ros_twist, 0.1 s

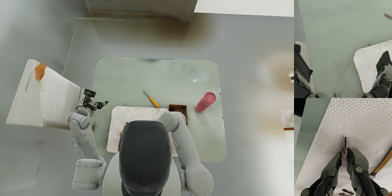R 174 64 12, 0 0 -100, 84 54 0, 9. L 461 340 220, 80 -23 -56, -27 -96 2, 121. Camera 65 -16 1336, 35 2 -94, 6 -100 0

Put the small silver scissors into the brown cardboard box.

right_twist: {linear: {x: 0.010, y: 0.004, z: 0.139}, angular: {x: 0.00, y: 0.00, z: 0.00}}
right_gripper: {position: 0.000}
left_twist: {linear: {x: 0.000, y: 0.000, z: 0.000}, angular: {x: 0.00, y: 0.00, z: 0.00}}
left_gripper: {position: 0.121}
